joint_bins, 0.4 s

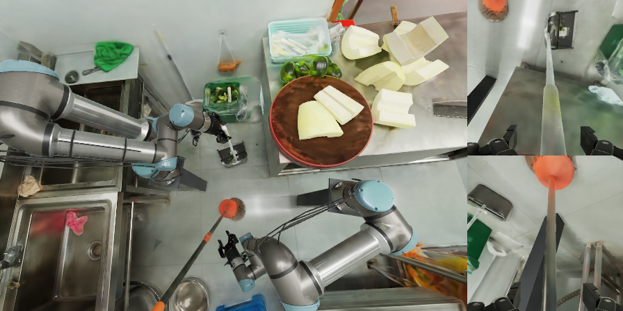R joints 216 -4 79 -178 -145 54, -313 135 -301, 59 59 -55, -80 53 -28, 75. L joints 10 -114 154 -158 -83 -15, 223 150 112, 21 -42 -89, 89 45 0, 75. Camera -107 -1 984, 24 11 -97, 15 -99 -8

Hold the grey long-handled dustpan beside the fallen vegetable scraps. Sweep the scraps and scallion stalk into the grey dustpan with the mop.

128 128 128 128 128 128 219 125 107 125 153 129 126 219
